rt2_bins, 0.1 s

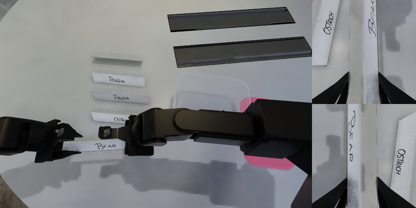R 357 71 67, -2 45 -89, 100 4 -1, 43. L 349 225 66, 2 -54 -84, -100 -5 1, 43. Camera 271 2 562, 39 -2 -92, -1 -100 2

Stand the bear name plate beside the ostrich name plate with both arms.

0 129 118 121 127 129 119 255 134 118 121 129 129 119 254
